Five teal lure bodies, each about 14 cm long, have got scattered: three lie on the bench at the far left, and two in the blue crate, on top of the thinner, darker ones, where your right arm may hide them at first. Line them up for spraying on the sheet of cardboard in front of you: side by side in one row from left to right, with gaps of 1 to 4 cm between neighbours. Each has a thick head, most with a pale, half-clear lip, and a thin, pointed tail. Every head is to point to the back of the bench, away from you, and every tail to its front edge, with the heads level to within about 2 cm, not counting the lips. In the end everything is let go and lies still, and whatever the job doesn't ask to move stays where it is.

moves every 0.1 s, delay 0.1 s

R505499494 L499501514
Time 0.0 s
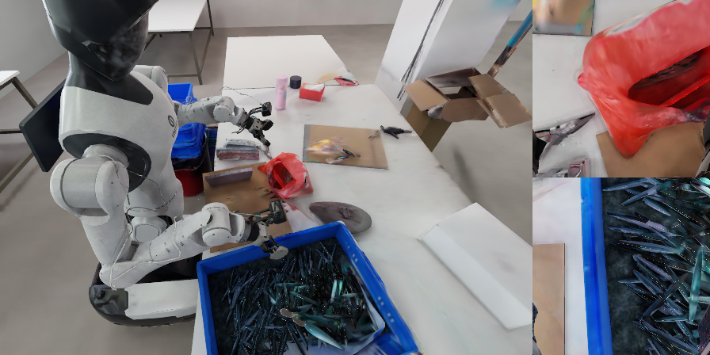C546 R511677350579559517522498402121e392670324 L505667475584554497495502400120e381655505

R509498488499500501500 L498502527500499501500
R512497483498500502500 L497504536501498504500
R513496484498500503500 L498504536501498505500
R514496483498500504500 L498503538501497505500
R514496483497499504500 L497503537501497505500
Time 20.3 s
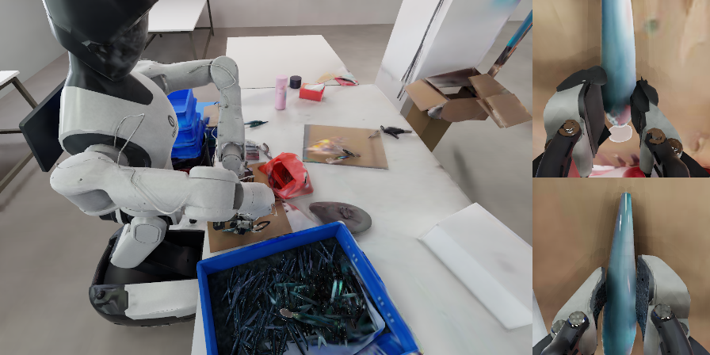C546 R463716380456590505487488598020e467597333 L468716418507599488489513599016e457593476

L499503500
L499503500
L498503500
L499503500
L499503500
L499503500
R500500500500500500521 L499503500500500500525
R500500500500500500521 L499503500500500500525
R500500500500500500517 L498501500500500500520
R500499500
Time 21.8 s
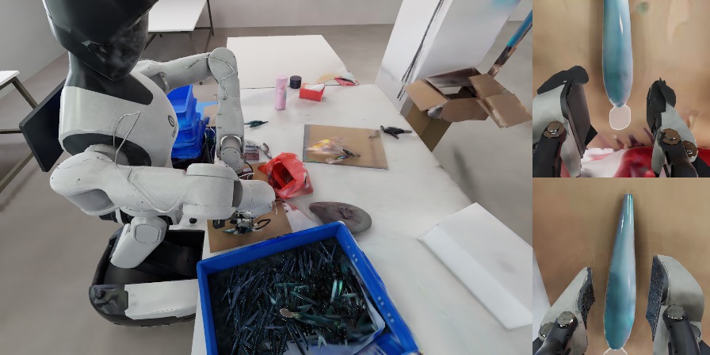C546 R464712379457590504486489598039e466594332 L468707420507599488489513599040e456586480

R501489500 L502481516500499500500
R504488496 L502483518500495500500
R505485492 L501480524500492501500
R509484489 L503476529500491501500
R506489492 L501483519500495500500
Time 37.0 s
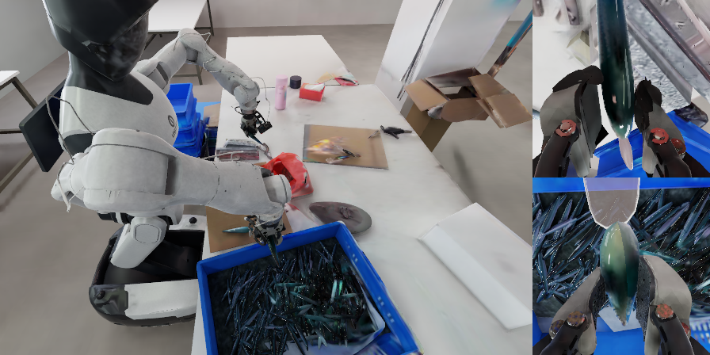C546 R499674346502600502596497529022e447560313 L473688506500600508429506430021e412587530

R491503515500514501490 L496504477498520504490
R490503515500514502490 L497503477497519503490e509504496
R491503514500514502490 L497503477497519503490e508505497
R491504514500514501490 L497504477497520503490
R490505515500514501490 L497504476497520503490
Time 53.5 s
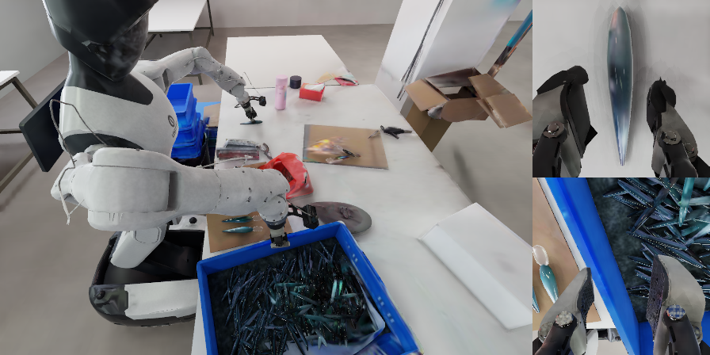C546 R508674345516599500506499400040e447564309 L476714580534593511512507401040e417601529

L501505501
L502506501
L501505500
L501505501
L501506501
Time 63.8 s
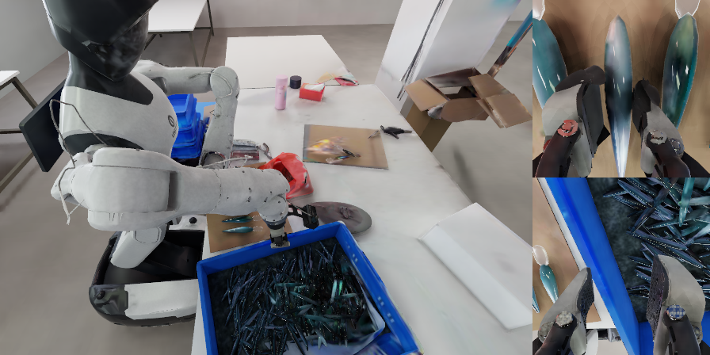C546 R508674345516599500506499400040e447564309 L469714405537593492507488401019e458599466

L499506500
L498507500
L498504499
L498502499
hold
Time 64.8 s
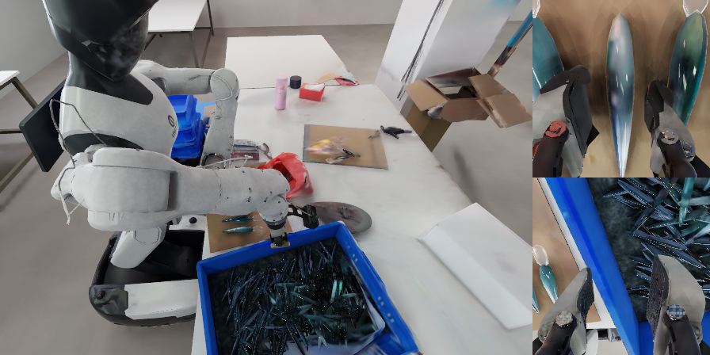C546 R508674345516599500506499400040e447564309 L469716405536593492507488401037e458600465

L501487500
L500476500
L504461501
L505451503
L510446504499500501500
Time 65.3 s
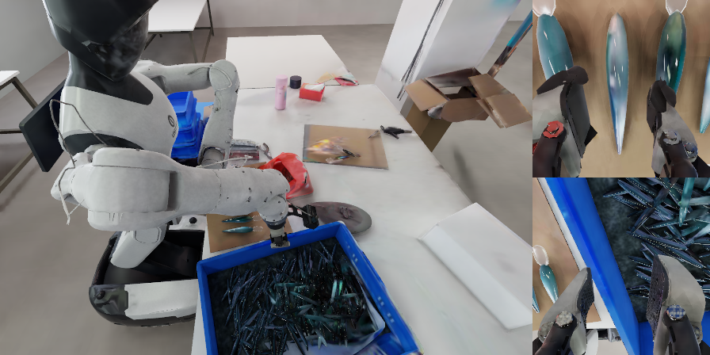C546 R508674345516599500506499400040e447564309 L469705405536593492507489401040e458592468

L512447506499501502500
L515453507500500501500e488454513
L515458507500500501500e486456508
L515464507500500501500
L515468509
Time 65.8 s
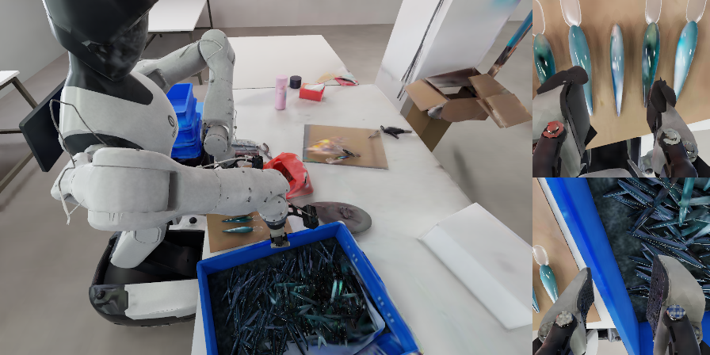C546 R508674345516599500506499400040e447564309 L474683408531595491507488401040e453572475

L508482505
L503493501e495489498
Le497492496
hold
hold
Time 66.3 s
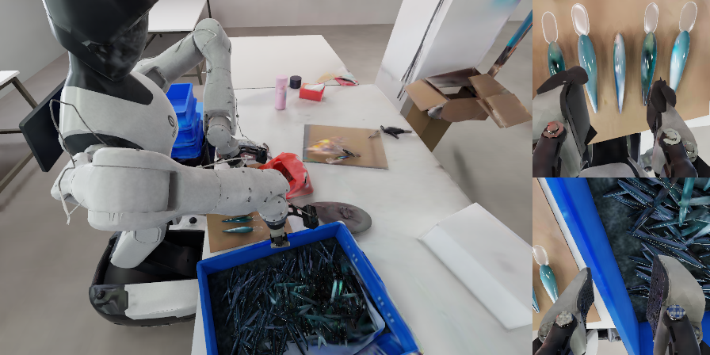C546 R508674345516599500506499400040e447564309 L477676410532594491507488401040e450565477

hold
hold
hold
hold
hold
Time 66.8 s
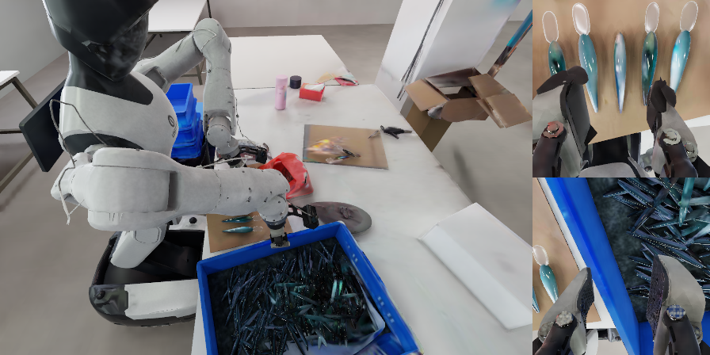C546 R508674345516599500506499400040e447564309 L477676410532594491508488401040e450565477

hold
hold
hold
hold
hold
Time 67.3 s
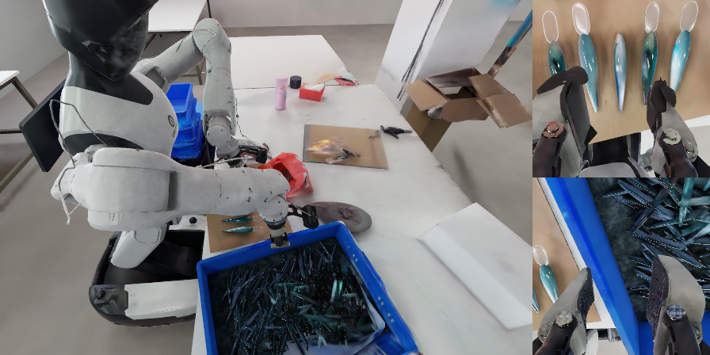C546 R508674345516599500506499400040e447564309 L477676410532594491508488401040e450565477

hold
hold
hold
hold
hold
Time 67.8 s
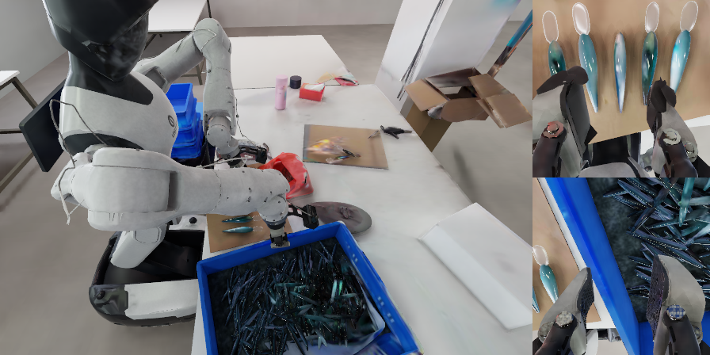C546 R508674345516599500506499400040e447564309 L477676410532594491508488401040e450565477

done
